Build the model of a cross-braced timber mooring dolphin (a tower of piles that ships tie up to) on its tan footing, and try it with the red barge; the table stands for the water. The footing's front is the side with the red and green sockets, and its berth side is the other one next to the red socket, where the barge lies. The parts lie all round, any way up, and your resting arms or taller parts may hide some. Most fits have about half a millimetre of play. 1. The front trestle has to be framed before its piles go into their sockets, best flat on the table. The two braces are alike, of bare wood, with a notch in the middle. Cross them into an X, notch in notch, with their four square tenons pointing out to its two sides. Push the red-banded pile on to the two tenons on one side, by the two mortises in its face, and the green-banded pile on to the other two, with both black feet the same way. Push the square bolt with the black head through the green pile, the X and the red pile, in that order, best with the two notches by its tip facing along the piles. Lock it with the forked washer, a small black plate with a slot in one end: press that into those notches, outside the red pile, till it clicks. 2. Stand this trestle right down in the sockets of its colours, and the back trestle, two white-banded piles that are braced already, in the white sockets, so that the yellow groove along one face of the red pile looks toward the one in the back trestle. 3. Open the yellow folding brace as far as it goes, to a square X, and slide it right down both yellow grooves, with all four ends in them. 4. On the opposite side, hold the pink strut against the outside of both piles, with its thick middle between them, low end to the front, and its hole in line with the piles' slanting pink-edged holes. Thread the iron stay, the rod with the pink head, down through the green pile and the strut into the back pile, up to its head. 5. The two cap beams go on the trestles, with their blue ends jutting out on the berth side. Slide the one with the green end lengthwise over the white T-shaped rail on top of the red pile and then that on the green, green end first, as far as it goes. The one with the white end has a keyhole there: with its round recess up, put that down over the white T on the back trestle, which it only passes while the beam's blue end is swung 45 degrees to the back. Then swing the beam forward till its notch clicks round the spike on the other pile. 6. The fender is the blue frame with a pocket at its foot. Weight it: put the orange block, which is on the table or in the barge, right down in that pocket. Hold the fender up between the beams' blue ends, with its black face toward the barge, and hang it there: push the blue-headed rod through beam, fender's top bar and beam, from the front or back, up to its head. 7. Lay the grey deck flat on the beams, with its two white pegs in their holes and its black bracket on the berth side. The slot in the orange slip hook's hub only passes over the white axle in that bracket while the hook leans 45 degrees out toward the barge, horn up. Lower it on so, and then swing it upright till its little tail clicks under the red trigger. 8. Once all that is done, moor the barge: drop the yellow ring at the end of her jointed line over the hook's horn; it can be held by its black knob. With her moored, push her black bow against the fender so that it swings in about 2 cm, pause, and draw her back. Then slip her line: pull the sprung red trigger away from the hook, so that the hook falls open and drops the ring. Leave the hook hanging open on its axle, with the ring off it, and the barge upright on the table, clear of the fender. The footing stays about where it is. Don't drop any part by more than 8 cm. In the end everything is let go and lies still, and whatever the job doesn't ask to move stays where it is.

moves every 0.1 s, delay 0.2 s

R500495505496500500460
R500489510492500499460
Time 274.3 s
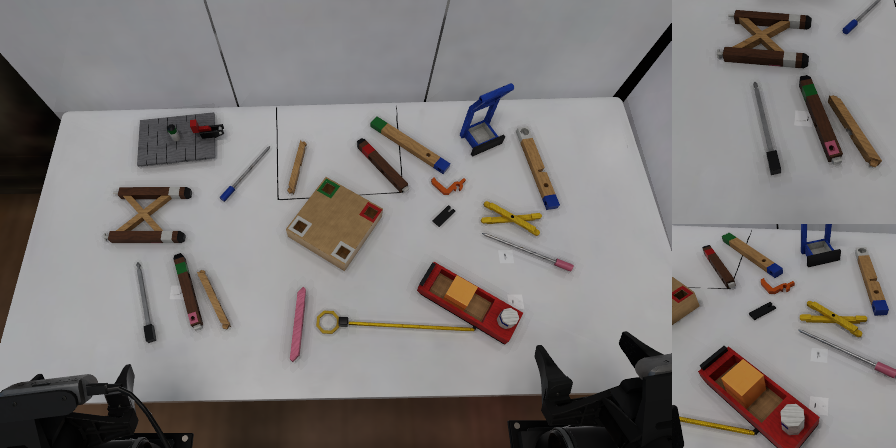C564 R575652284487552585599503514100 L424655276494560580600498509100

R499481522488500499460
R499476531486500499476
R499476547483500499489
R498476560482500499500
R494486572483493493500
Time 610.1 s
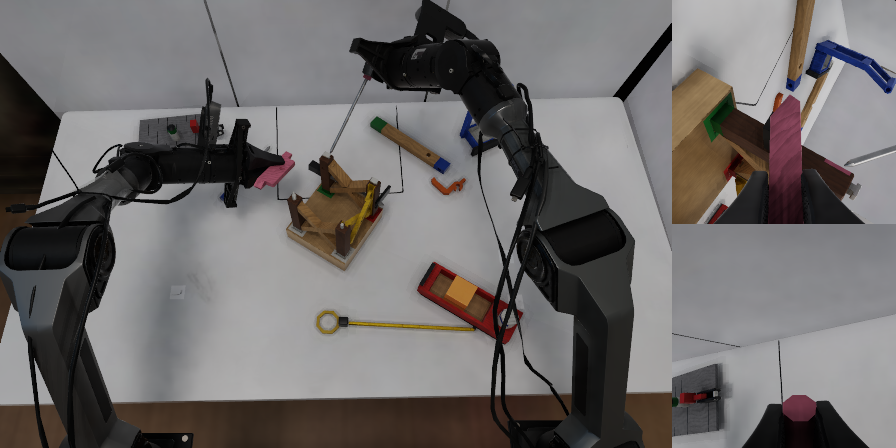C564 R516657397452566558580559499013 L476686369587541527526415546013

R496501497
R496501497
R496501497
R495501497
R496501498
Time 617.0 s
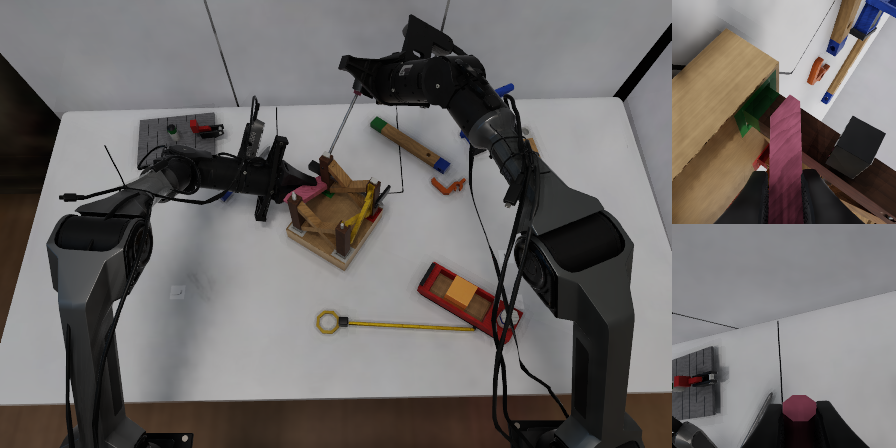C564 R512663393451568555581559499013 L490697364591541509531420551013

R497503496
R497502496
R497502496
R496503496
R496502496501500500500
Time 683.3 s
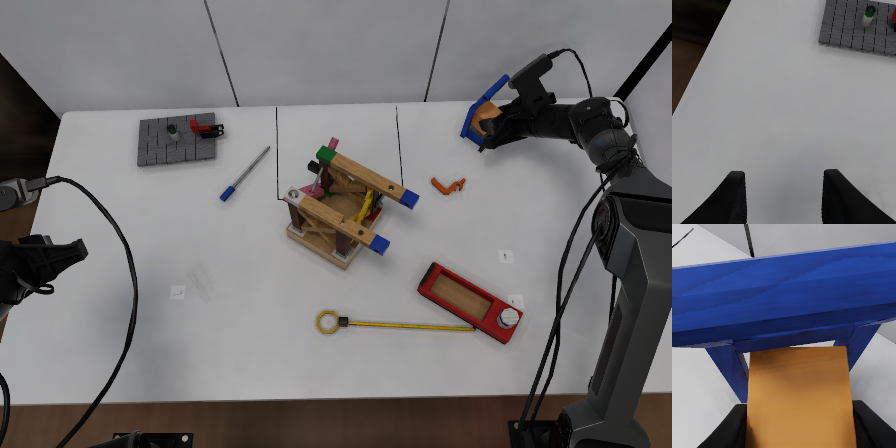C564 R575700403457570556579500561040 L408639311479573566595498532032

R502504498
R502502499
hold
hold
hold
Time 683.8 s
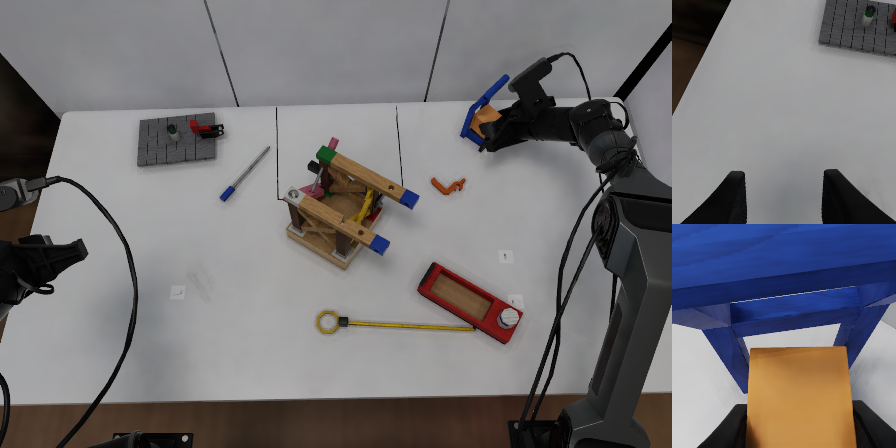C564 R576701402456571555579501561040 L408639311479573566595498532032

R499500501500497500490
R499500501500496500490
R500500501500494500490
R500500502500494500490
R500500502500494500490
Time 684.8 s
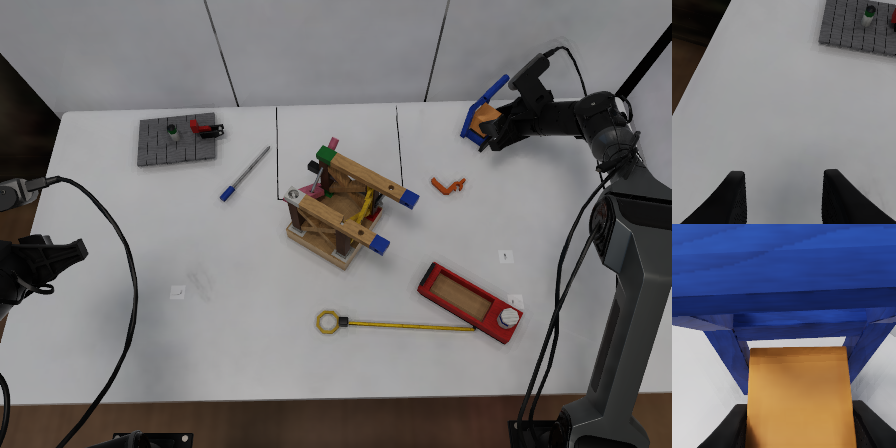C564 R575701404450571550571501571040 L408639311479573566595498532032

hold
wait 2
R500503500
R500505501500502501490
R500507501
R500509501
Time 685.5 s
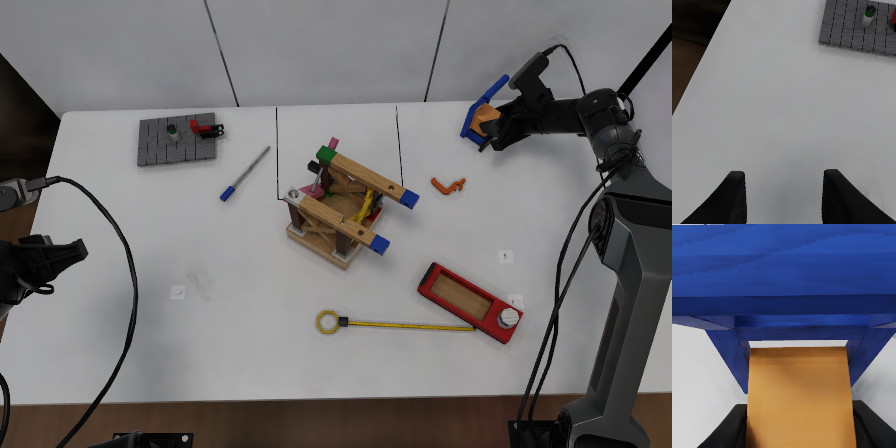C564 R575701403449571548569501572040 L408639311479573566595498532032

R499511500
R499512500
R499513500
R499513500
R499512499499501500490
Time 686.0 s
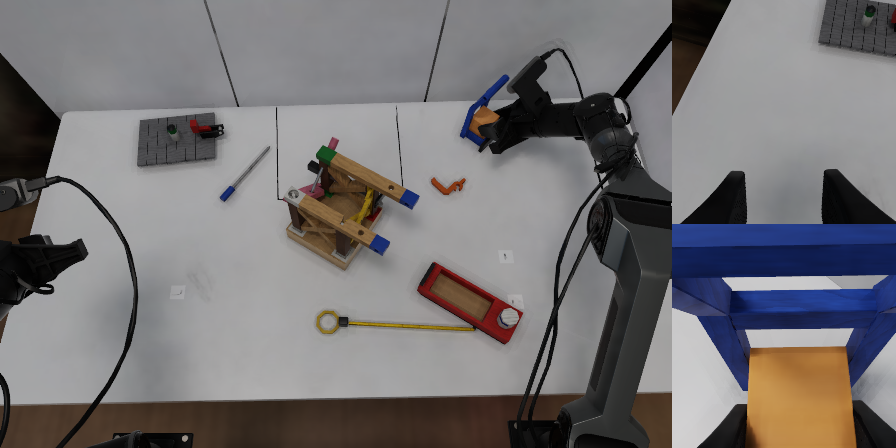C564 R575704403448571548569501572040 L408639311479573566595498532032

R499511498
R499510497498501500490
R499511497
R499513496497501500490
R499515495497501500490
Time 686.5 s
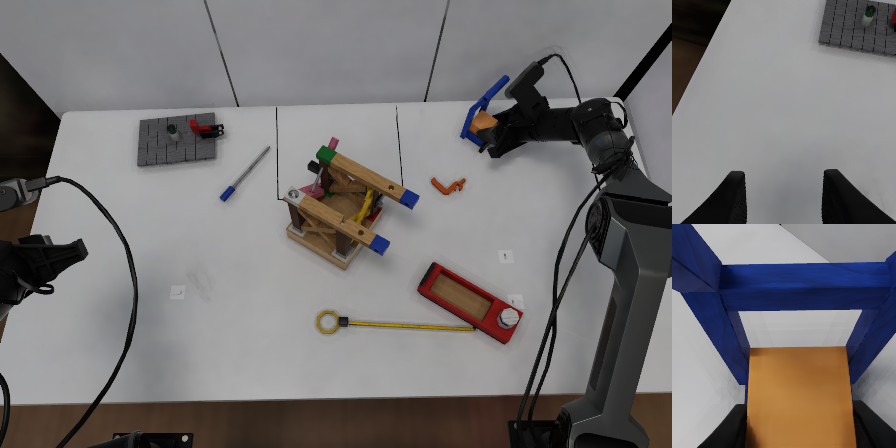C564 R575707403449571548569501572040 L408639311479573566595498532032

R499517494496501500490
R499520493495500500490
R499522492495500500490
R500524491495500500490
R500527491495500499490
R500529490494500499490
R500500500500500500490
hold
R501503499
R501503499
R500503499499500500520 L497511505500501503510
R500503499499500500520 L494522510499502506510
R501503499499500500517 L486531521500504512505
R500502500 L480533530502505517500
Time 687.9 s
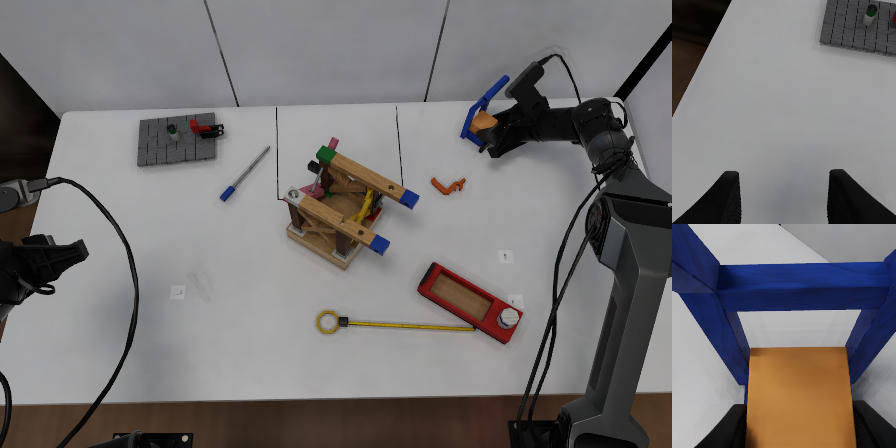C564 R575707403449571548569501572057 L407641312478572566595501531041

R504496496 L481537543504510520500
R507490493 L486538553506515522500
R510485489 L503542559508523519500
R511481487 L518545560508529514500
R515476486503499503500 L537546553507533505500
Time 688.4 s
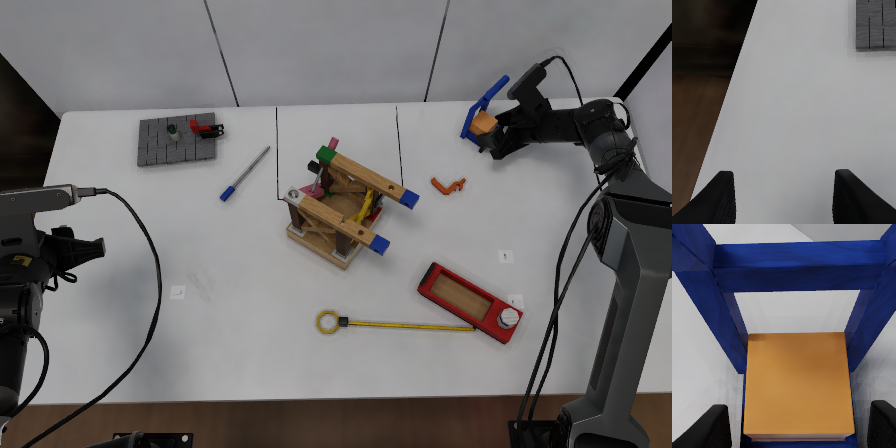C564 R577706401449572547569503572058 L400659328469565570595527517042

R517472486504499505500 L548547546505534499500
R521467495512499512500 L556549535503534492500
R522464505518500517500 L561550527502533487500
R506478516516500515500 L563550521500531481500
R490495523511500510500 L562550518498529477500
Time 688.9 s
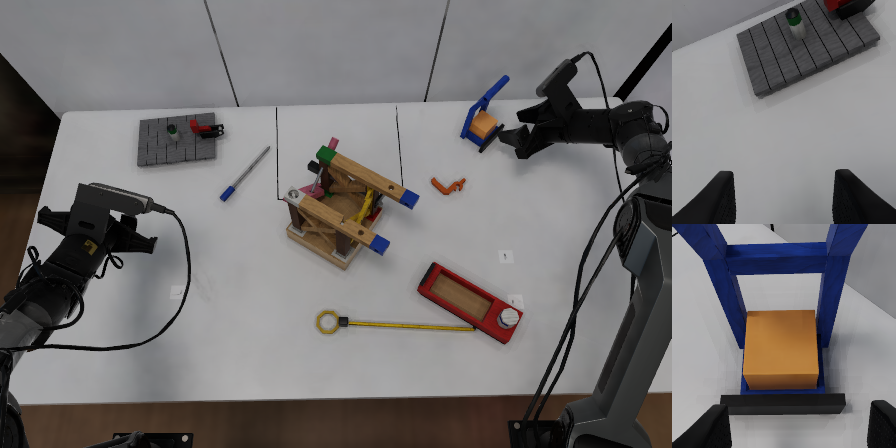C564 R585697398443564552569502573058 L415679346502560580593528477042

R484504518505500505500 L552544522499524478500
R484503509502499502500 L543539526500519479500
R491498505 L531529529501511486500
R496496504 L524522529502505491500
R498496504 L515510520502502496500
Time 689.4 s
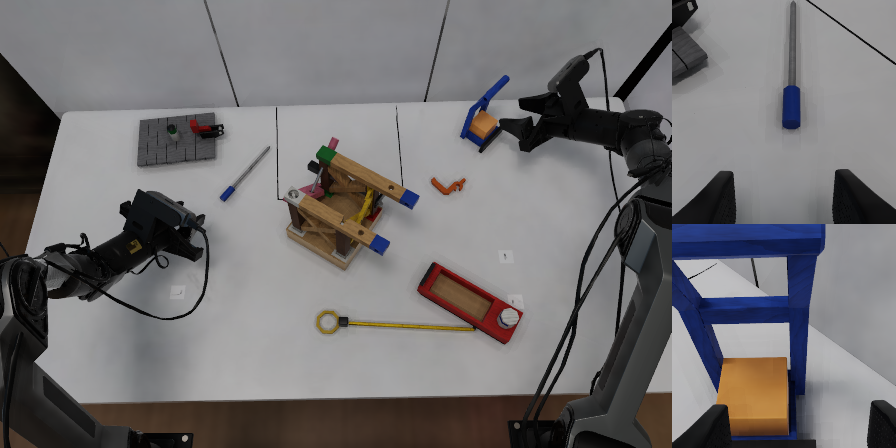C564 R584695403437552558568502573058 L437703356547555569582500443042

R498497503 L508501512
R498497503 L503497507
R498498502 L502496505
R498498501 L502496505
L502496504
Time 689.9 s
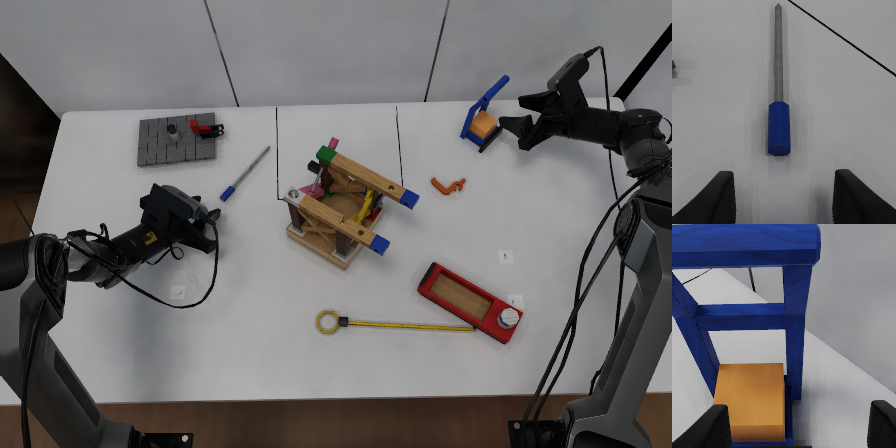C564 R584695404438551559569502572058 L441706360550554568581498442042

L502497503
L501498502
hold
hold
hold
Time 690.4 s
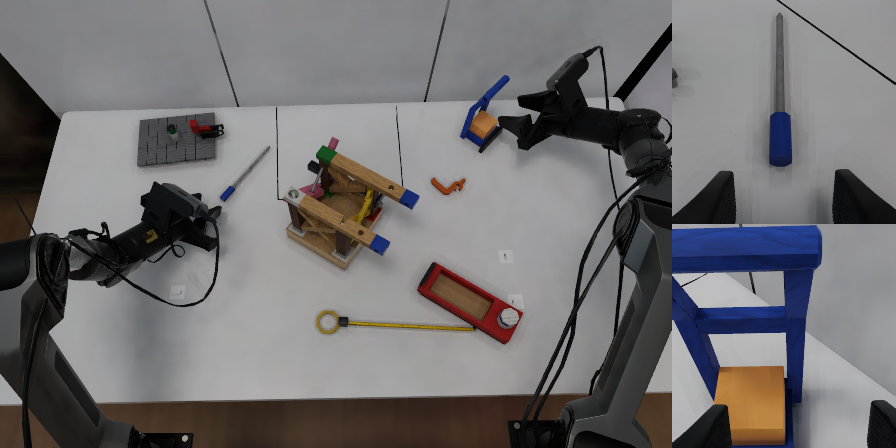C564 R584695404438551559569502572058 L441705361550552569582498442042

hold
R493505507500500500465
R487509513500500501465
R488510512500500501479
R487515510
R489515510
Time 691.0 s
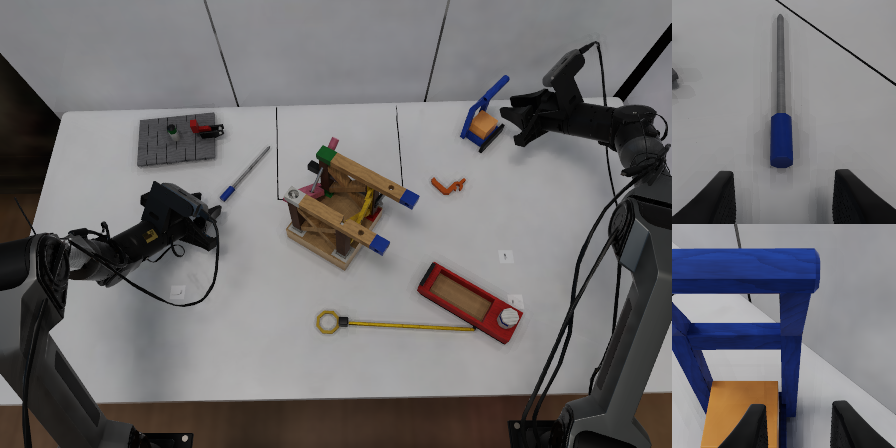C564 R581695407437550559569499573025 L441705361550552569582498442042

R491513510
R492512508
R495510504
R497510504
R496510504
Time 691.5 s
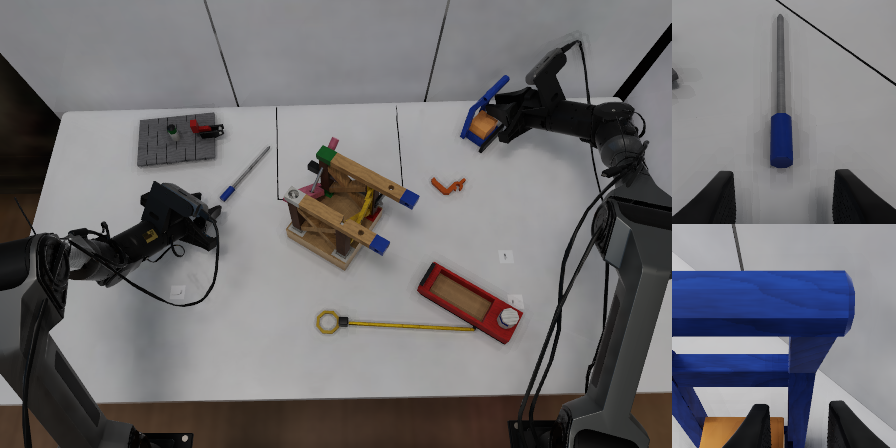C564 R577698411437550560569500573024 L441705361550552569582498442042

R496511504
R496513504
R495513504
R497511502
R499510499
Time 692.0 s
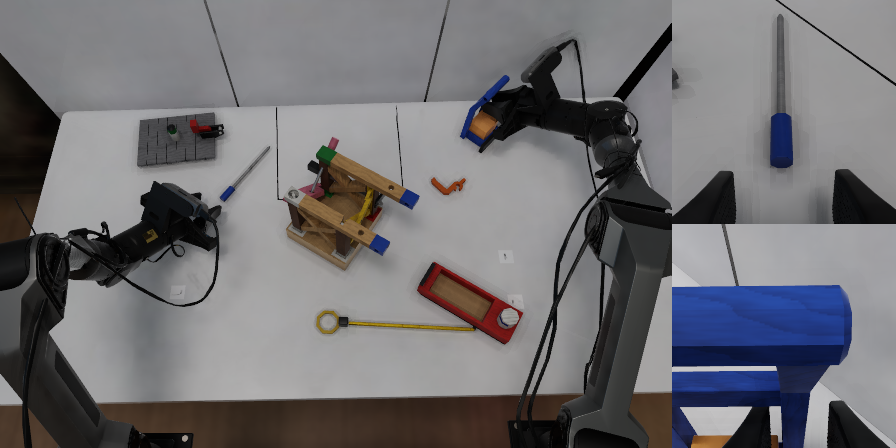C564 R575699413437549560569500572024 L441705361550552569582498442042

R500509498
R501508498
R501508498
R501508498
R501508498
R501506499
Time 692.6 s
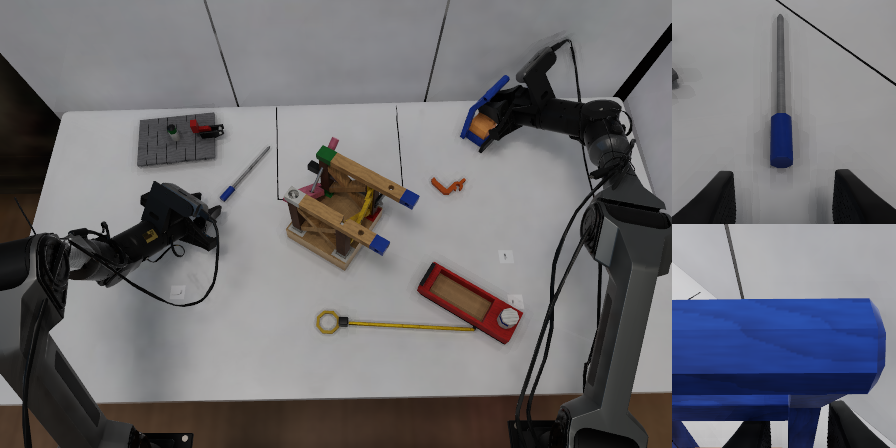C564 R574700414437550560569500573024 L441705361550552569582498442042

R501504499
hold
hold
hold
R500499500500500500476
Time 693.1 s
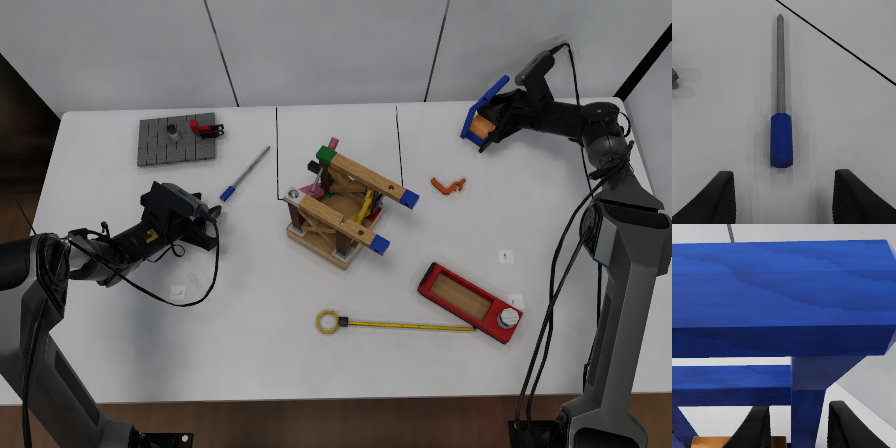C564 R574702413437551559569501573024 L441705361550552569582498442042

R500499500500500500476
R500499500500500500490
R500499500500500500492
R500499500500500500492
R500499500500500500492
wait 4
L505506508
L510510515
L509509513
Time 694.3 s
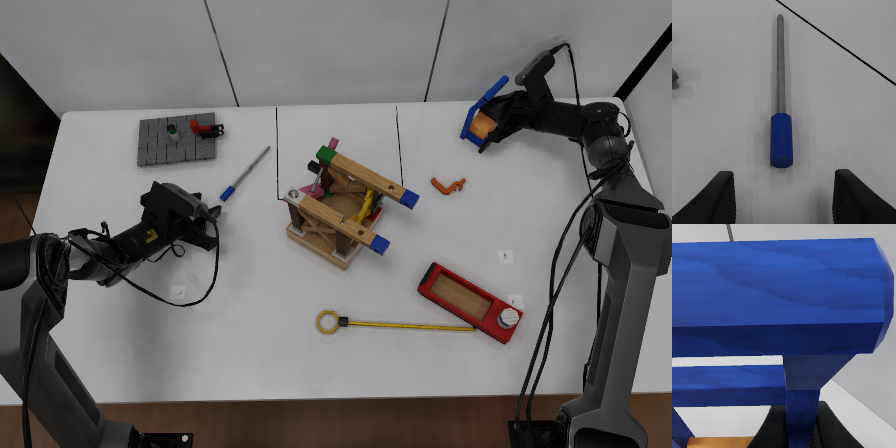C564 R574702413437551559569501572010 L441705361550552569581498442042

L508510513499498501500
L506510512
L505511512
L504510510
L501507506
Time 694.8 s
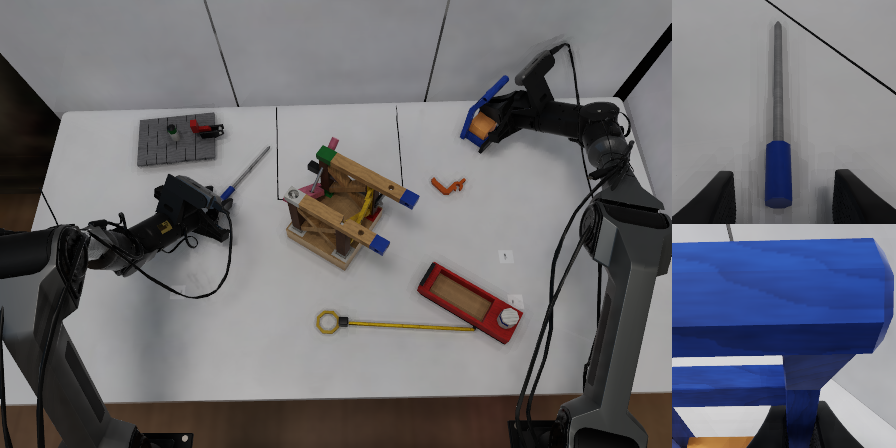C564 R574702413437551559569502572010 L446709367550552569582498442042

L501506505
L501506505
L502507506
L502507506
L502507506
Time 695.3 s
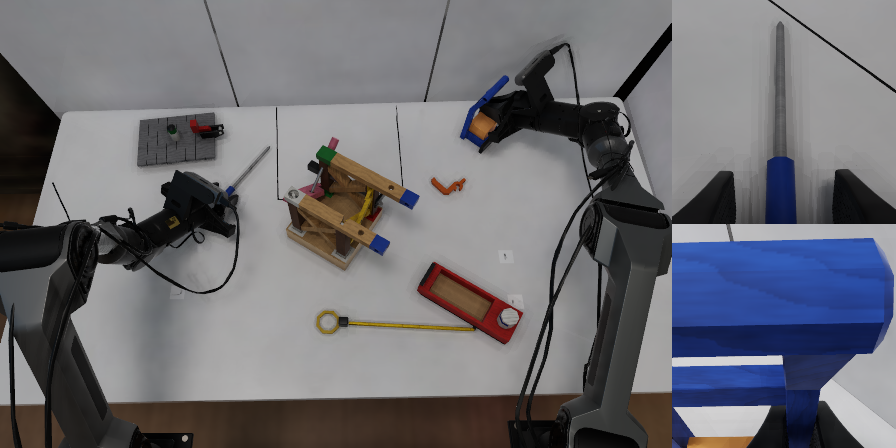C564 R574702413437551559569501572010 L448711370550552569582498442042

L501505504
L499504502
L498503500
L498503500
L498503500
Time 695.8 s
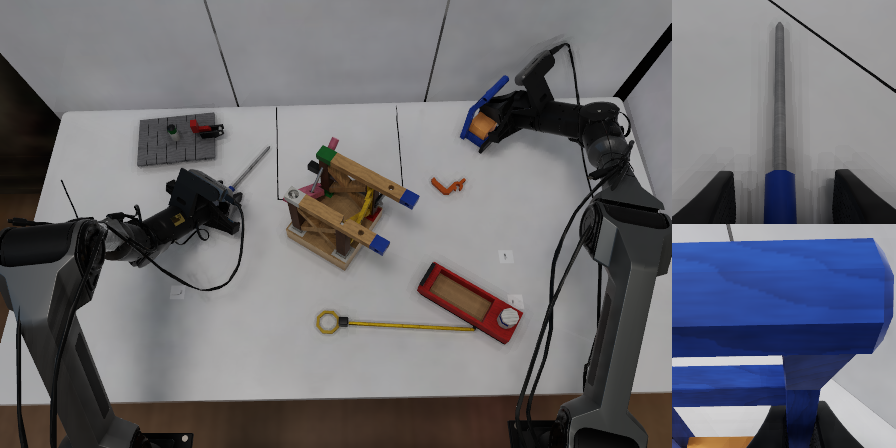C564 R574702413437551559569501572010 L449712372550552569582498442042

L498502500
L498502500
hold
hold
hold
L500500500500500500460
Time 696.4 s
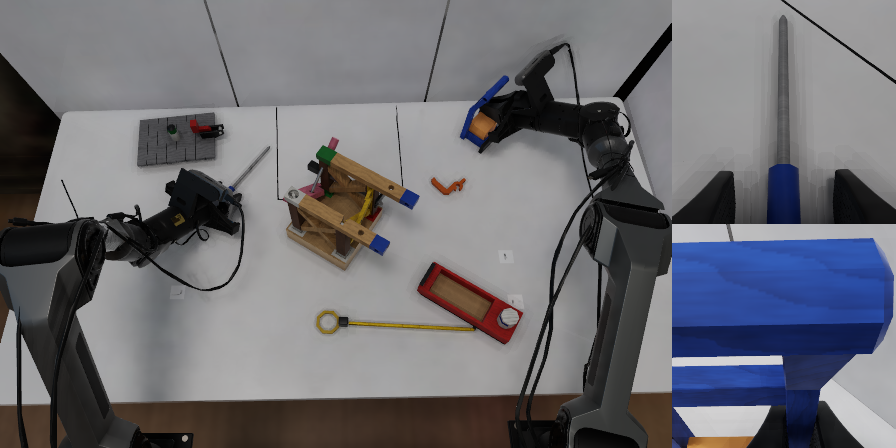C564 R574702413437551559569501572010 L448713372549553569582498443042

L500500500500500500460
L500500500500500500473
L500500500500500500488
L500500500500500500488
L500500500500500500488
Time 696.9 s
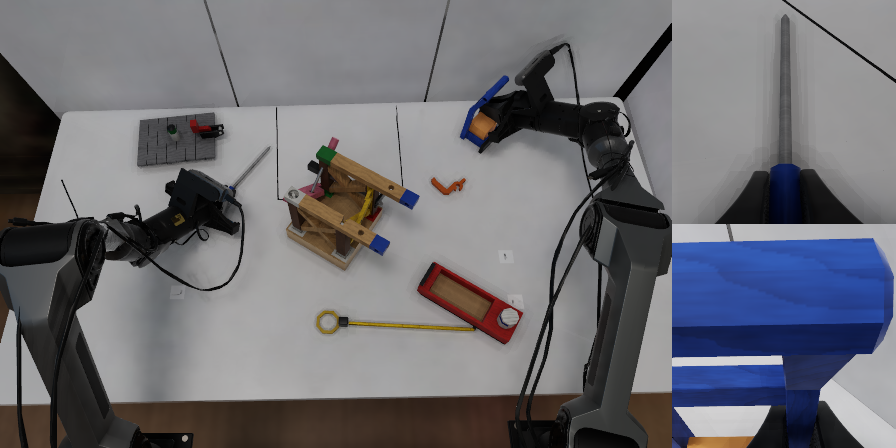C564 R574702413437551559569501572010 L448713372549553569582498443012

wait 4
R500488500 L500493500
R501476500 L500486499
R496477484492499498492 L500480499
R492482468485498496492 L501475499
R497497447476503489492 L504474490498500498490
R504512433470509483492 L507473481497499498490
R519518428472517475491 L514469471498498497490
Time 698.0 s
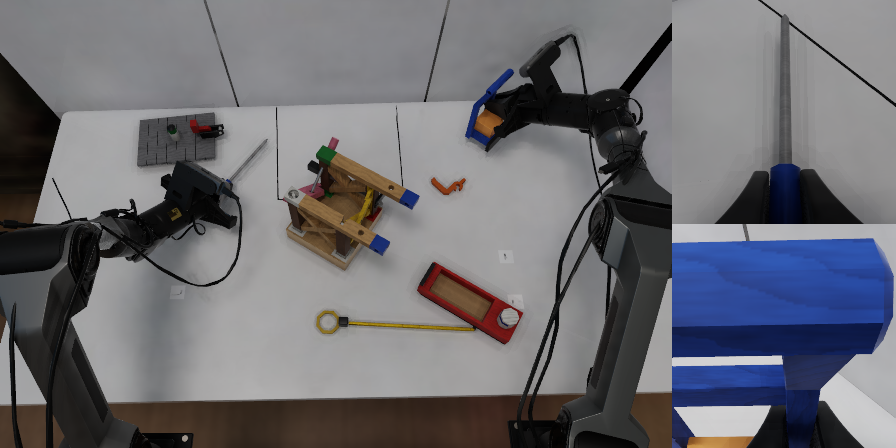C564 R574695407440559554569505572010 L448707372548553570583499444012

R534517431477522469492 L520465465499498496490
R544506443489524467492 L528459461502498494490
R549497453500523467492 L534454459504498493490
R538485469512517471492 L539451457506499491490
R525476480521511475492 L542450457509500490490
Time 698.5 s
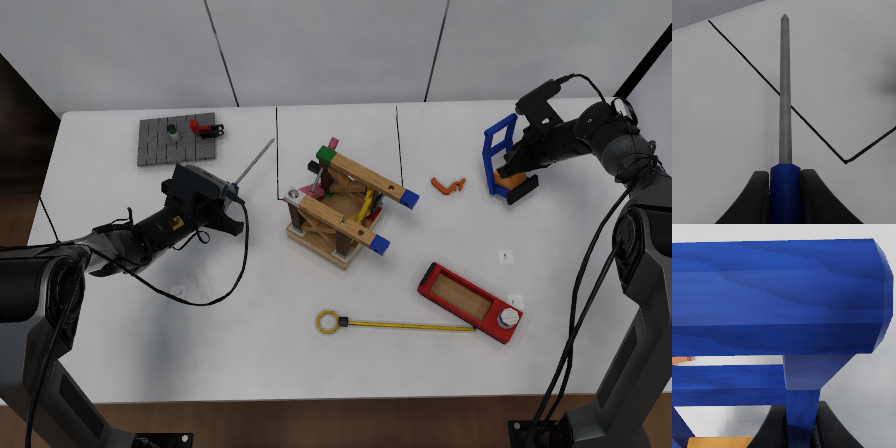C564 R586698376485591538586493550010 L457690359549550571584494446012

R496470491528500486492 L541451455510500489490
R472468496532491495492 L541450454511500488490
R458474497527486501492 L537450451512499487490
R457482496519486506492 L522466467509499490490
R444486491516481512492 L519466466509498490490
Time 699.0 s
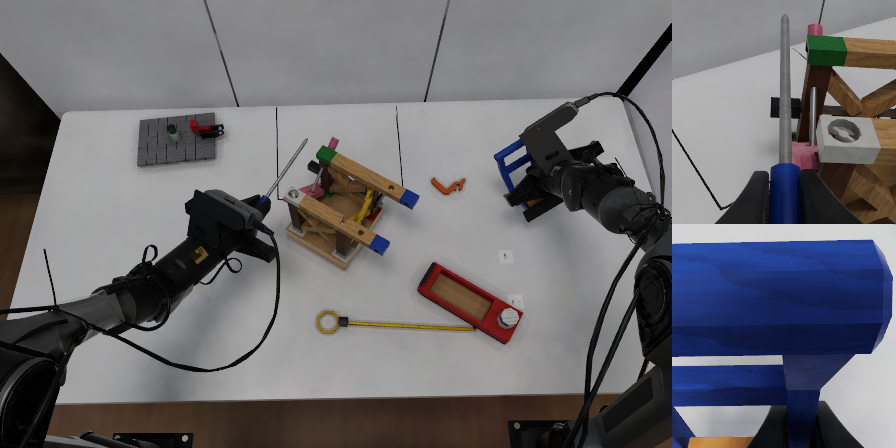C564 R585689368503575566583462540010 L476670341556533576582490444012

R429491481512476518492 L516467461508497489490
R418496471508472522492 L517465453509497489490
R416501463503472523492 L507474455507495491490
R419503458499473524492 L501482458504494493490
R424505454495474524491 L495495461500493497490
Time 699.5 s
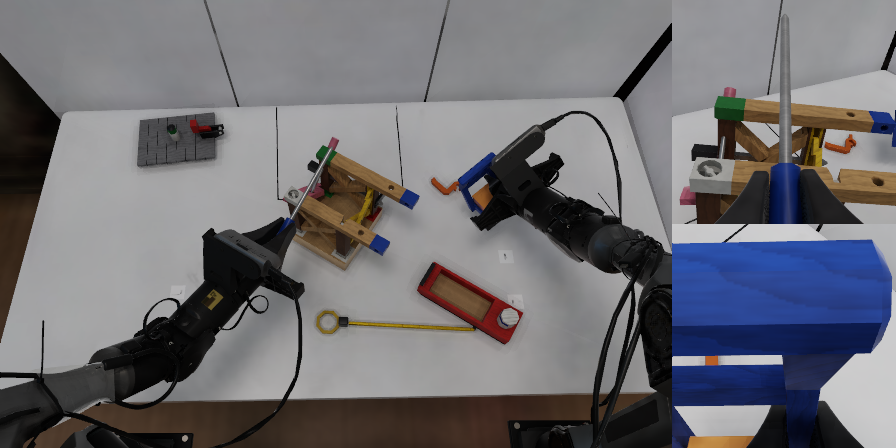C564 R561686360468562571576471559010 L485658324558517580582485444013

R426507451492474525491 L492504464497493501490
R437516460492478521491 L490516465494494506490
R447524469492483517491 L490525465492495511490
R464530485495490511491 L497535461489498517490
R475533497498495506491 L502542458487501521490
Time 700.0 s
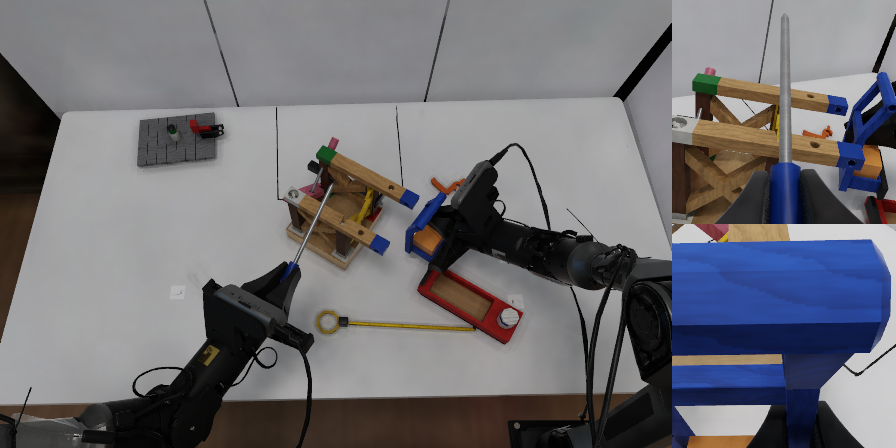C564 R534691343432554550558497581010 L486660307553523582585483450013

R486521503501499504491 L513541462488504520490
R492508505502500503491 L524536468490507518490
R495499504502500503491 L528523487494506511490
R495497503502500503491 L527513504497504506490
R495497502501500503491 L517506508499502502490
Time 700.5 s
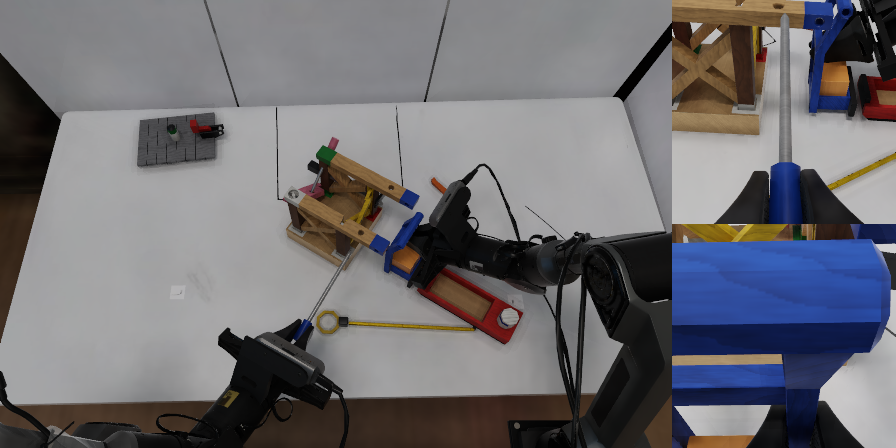C564 R529700342429553546555501583010 L493675293548549573585497447013

R495498502501500503491 L509501506
R497498501 L504500502
R498499501 L503499502
L503499501
L503499501
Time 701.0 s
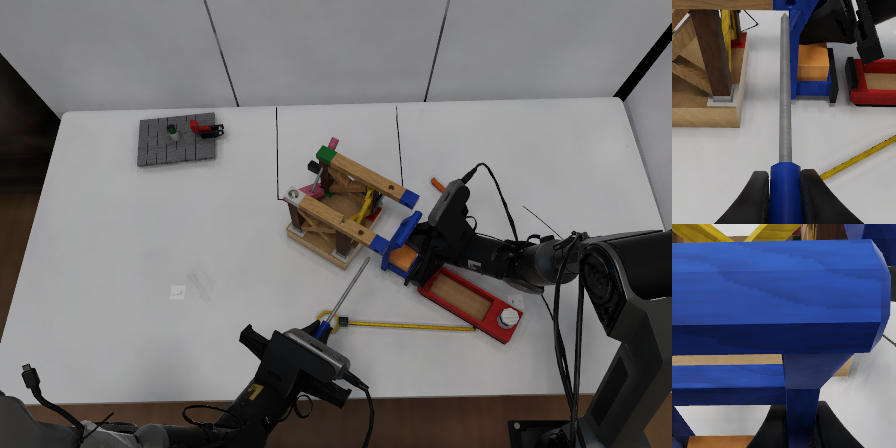C564 R528699342428551547555502583010 L496677295547551572584498446013

L502499501
hold
hold
hold
hold
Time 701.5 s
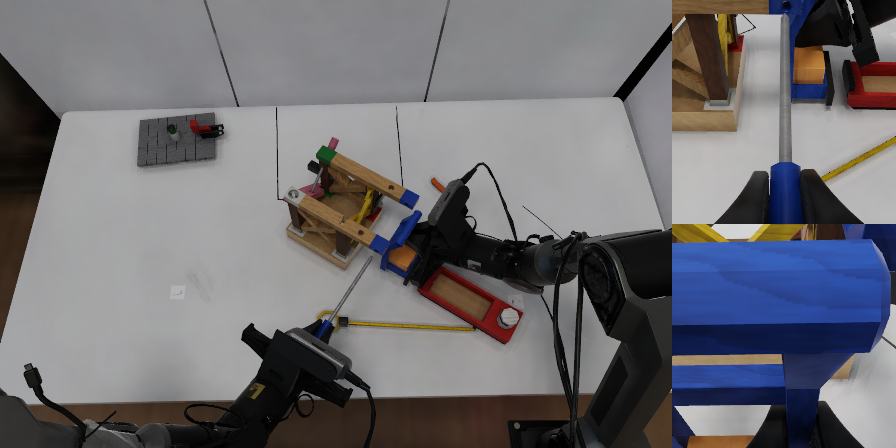C564 R528699342427550547555502583010 L497677295548551572584498445013

R498500502
R495500503
R494501504
R494502504
R494502505
R494502505
R497503503
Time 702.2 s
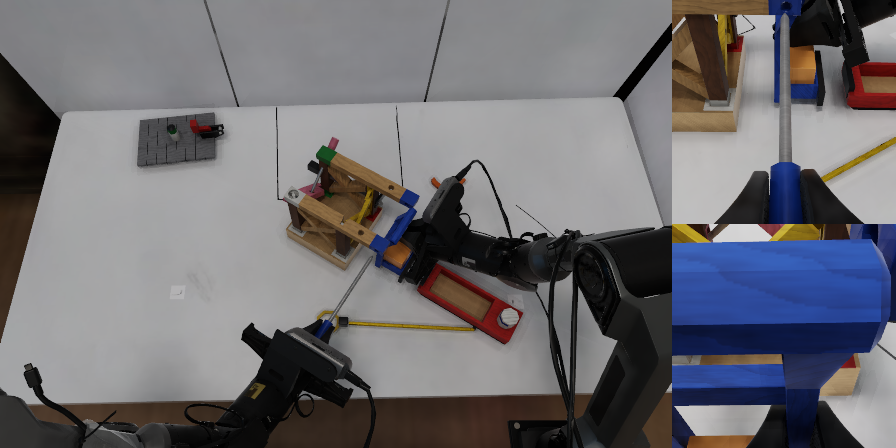C564 R525698344427549547554501584010 L497677295548551572584498445013

R497503501
R496503500
R496503500
R498503500
R500503500
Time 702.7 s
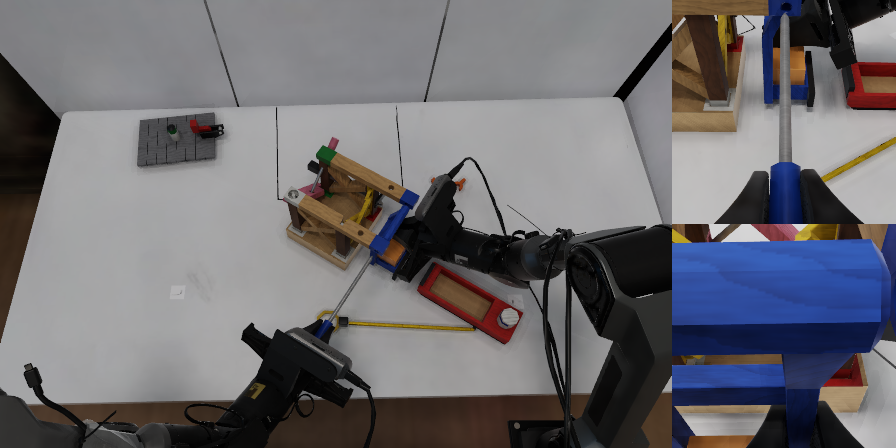C564 R522698345427549547554501584010 L497677295548551572584498445013

R501503500
R502503500
R502503500
R501502500
R501501499
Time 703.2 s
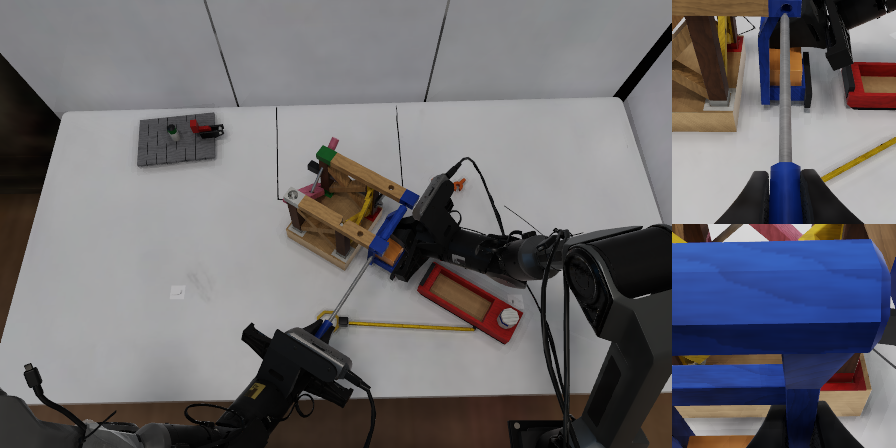C564 R522699345427550547555501584010 L497677295548551572584498445013

R500501499
R500500500
hold
L502500502
L504500504500500501490
L504500503
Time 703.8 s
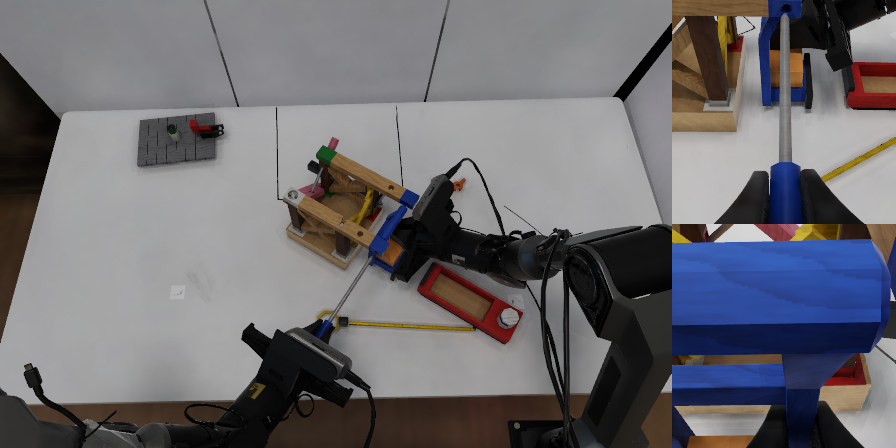C564 R522699345428551547555502583010 L497677295548551572584498446013

L504500504
L504500506
L504500506
L505499505
L505499506
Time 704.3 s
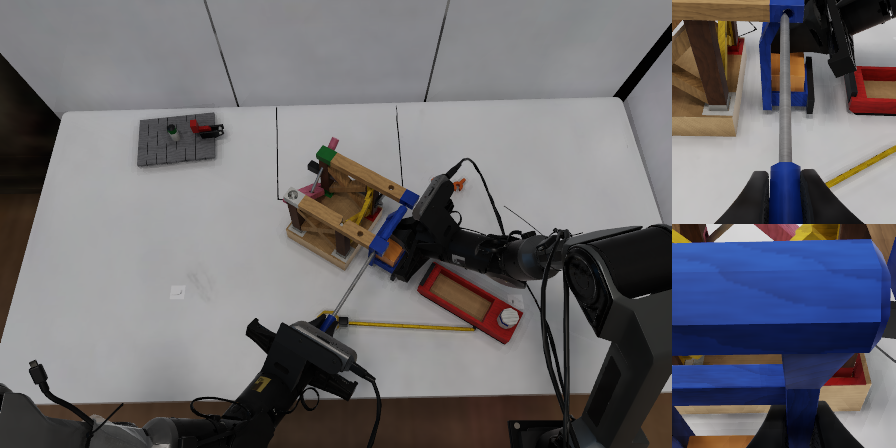C564 R522699345428551547555502583010 L499677297547551572584497446013

L504499506
L504500506
L504500507
L504500506
L504500506
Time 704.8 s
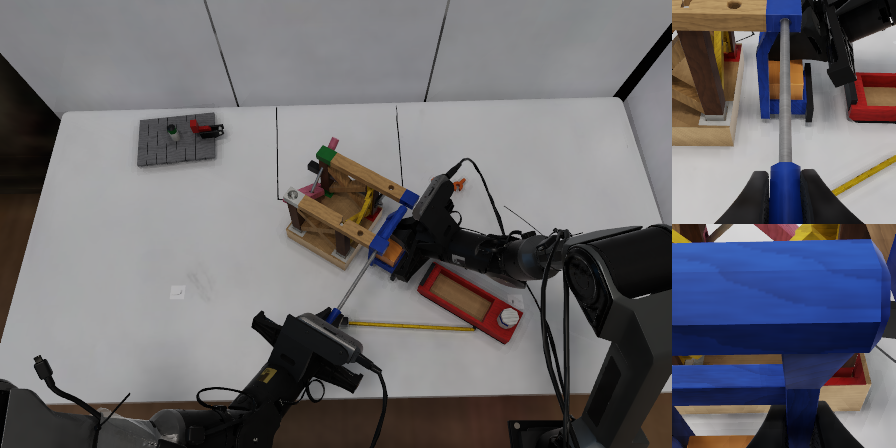C564 R522699345428551547555502583010 L501677300548551571584498446013

L504500506
L504499506
L504499506
L504500507
L504500506
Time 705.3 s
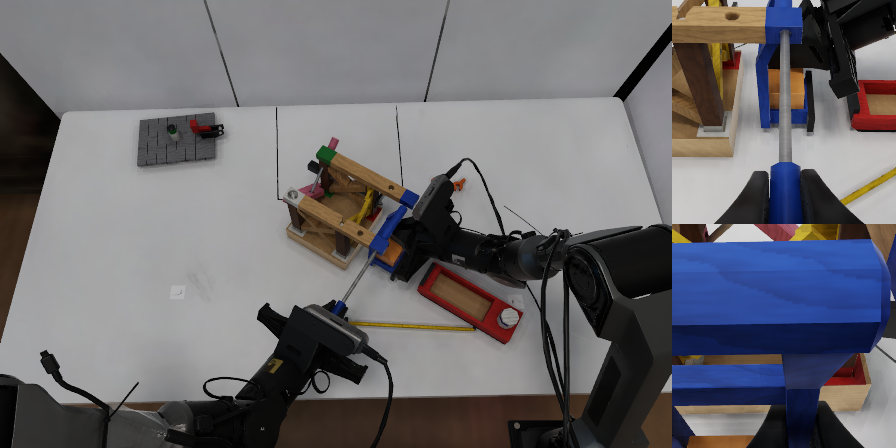C564 R522699345428551547555502583010 L502677302548551571584498446013

L503499504
R498500499 L502499502
R498500498 L500500500
R498500498
R498500498
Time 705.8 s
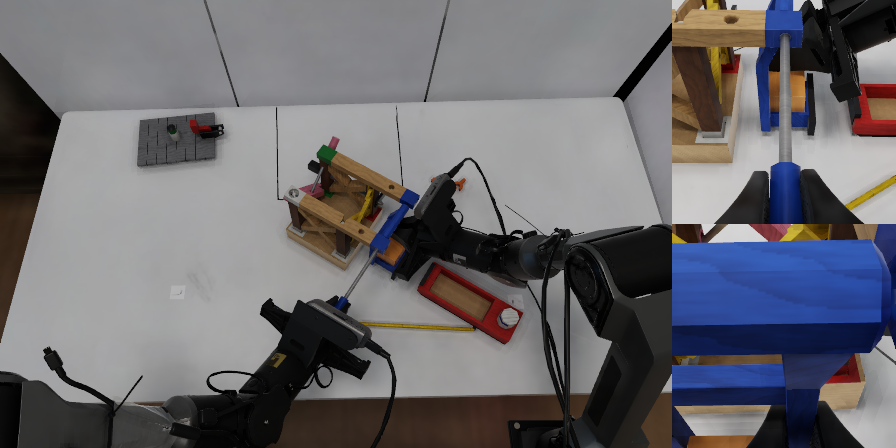C564 R523699345428551547556502583010 L503677304548551571584498446013

R498500499
R498500499 L500499500500500500509
R498500498 L500498500
L502498502
L504498504
L505498506
L506497509
L506497509
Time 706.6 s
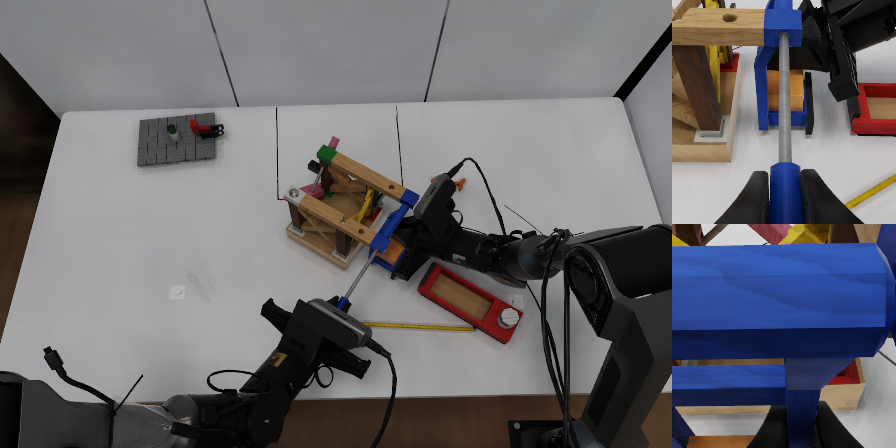C564 R522699345428550547556502583010 L503677304547552571584497446013

L506497508
L505497509
L505497509
L505497509
L505497509
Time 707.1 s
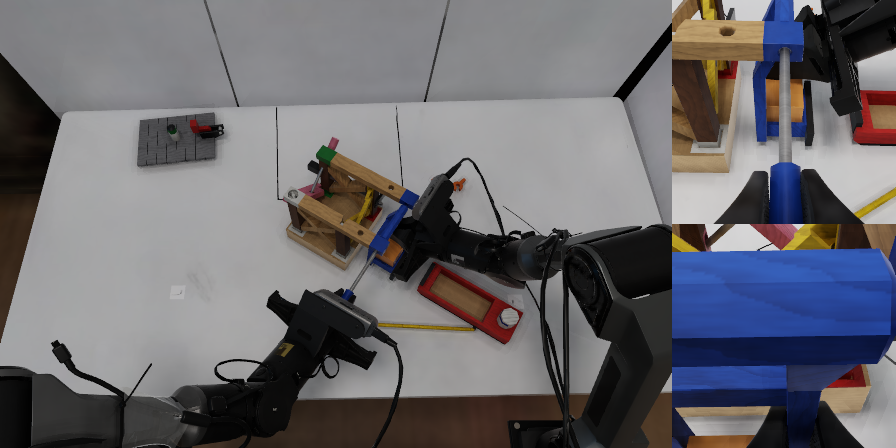C564 R522699345428550547555502583010 L505677307547552571584497446013

L505497509
L505498508
L505498508
L505498508
L505497508
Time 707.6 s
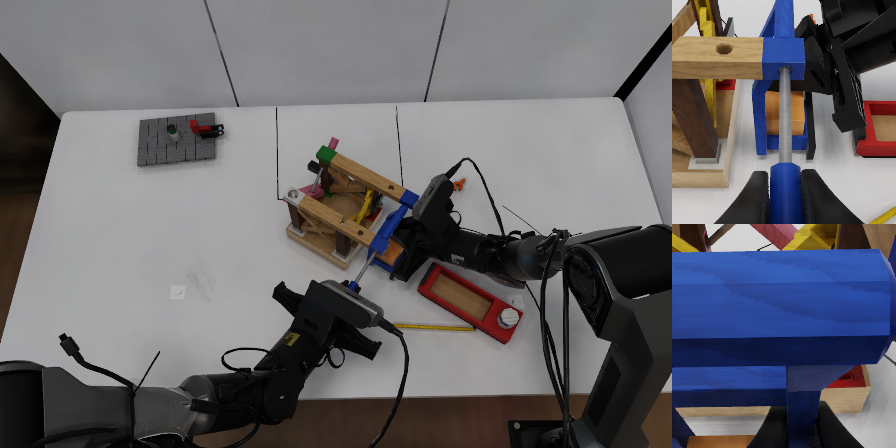C564 R522699345428550547555502583010 L507677310548552571584498445013

L506497508
L506497508
L505498507
L505498507
L505498508
